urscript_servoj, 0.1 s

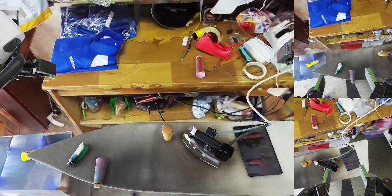R joints -3 -54 -3 -155 -3 125 1, 370 -314 398, 39 -3 -92, -8 -100 0, 67. L joints 7 -63 5 -161 0 125 10, 341 325 397, 46 -1 -89, 2 -100 2, 88. Camera -5 -9 845, 53 9 -84, 5 -100 -8
servoj([-0.0520, -0.9437, -0.0610, -2.7111, -0.0465, 2.1787, 0.0173]) # right
rq_move(60) # right
servoj([0.1141, -1.1080, 0.0905, -2.8164, -0.0043, 2.1842, 0.1685]) # left
rq_move(0) # left

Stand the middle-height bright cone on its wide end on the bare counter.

servoj([-0.0667, -0.6757, 0.0456, -2.6170, -0.0310, 2.2831, 0.1829]) # right
rq_move(83) # right
